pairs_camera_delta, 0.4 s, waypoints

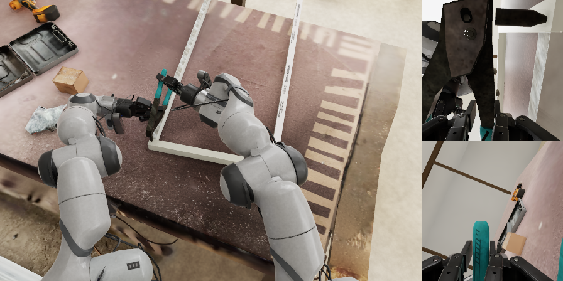R -191 -237 1342, -83 -49 26, 17 23 96, 27. L -203 -117 1394, 100 8 1, -6 53 85, 28. Camera 1220, 0 -53 -85

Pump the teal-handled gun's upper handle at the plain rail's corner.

R: position x=+2 y=+3 z=-20 rotation rx=+2.6 ry=+0.2 rz=+0.9 grip=+1 | L: position x=+0 y=+3 z=+1 rotation rx=+0.0 ry=-0.3 rz=+0.5 grip=-27
